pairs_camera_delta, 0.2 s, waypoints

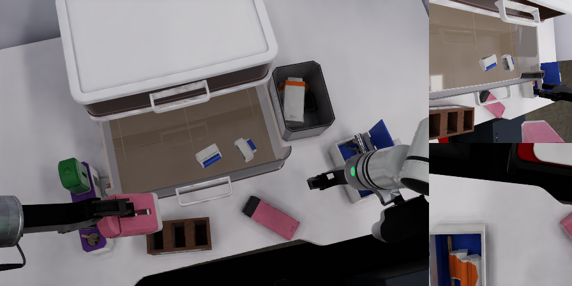R 212 61 853, -13 12 98, -93 34 -16, 55. L -133 95 617, 70 6 72, 69 -33 -64, 33. Camera 978, 0 -28 -96

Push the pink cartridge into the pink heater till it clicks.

R: position x=+0 y=+0 z=+0 rotation rx=+0.0 ry=-0.1 rz=+0.0 | L: position x=+0 y=+0 z=+0 rotation rx=+0.0 ry=-0.1 rz=+0.1 grip=-32
